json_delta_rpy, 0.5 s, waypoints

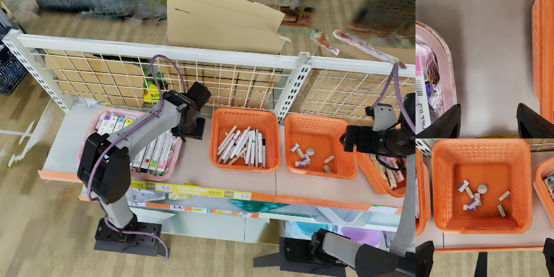R 271 -354 303, 46 1 -89, -1 -100 -2, 90. L 333 133 144, 21 -6 -98, -8 -100 4, 47. Camera -85 47 909, 47 3 -88, 10 -99 2

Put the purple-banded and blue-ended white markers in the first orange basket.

{"right": {"position": {"x": 0.0, "y": 0.1, "z": 0.1}}, "left": {"position": {"x": -31.7, "y": 172.8, "z": -9.8}, "rotation": {"roll": 2.2, "pitch": -1.9, "yaw": 0.5}, "grip": 0.53}}
